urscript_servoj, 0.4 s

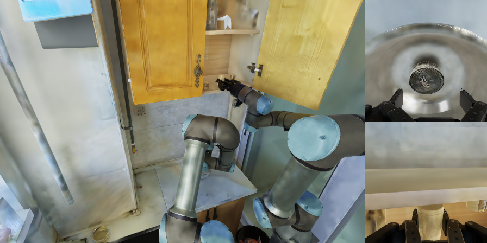R joints 76 -99 121 -211 -67 4, 568 -106 778, 98 17 14, -17 99 0, 37. L joints 52 -41 104 -173 -76 -34, 660 -45 91, 41 -1 -91, 0 100 -1, 88. Camera -269 436 1055, 82 -31 -49, -35 -94 0
servoj([1.3261, -1.7302, 2.1042, -3.6767, -1.1696, 0.0685]) # right
rq_move(148) # right
servoj([0.9125, -0.7241, 1.8168, -3.0239, -1.3299, -0.5931]) # left
rq_move(0) # left

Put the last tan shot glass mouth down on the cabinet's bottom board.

servoj([1.3326, -1.7106, 2.1022, -3.6960, -1.1760, 0.0656]) # right
rq_move(254) # right
servoj([0.9149, -0.7093, 1.8009, -3.0076, -1.3355, -0.5988]) # left
